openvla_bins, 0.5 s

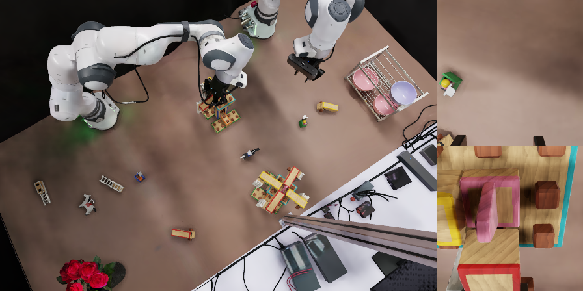R -42 -195 1127, -39 47 79, 58 79 -18, 32. L 356 -297 1075, -1 30 95, -74 -65 20, 49. Camera 1329, 0 -23 -97

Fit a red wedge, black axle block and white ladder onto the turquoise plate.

128 128 129 128 128 128 1 128 128 128 128 128 128 142
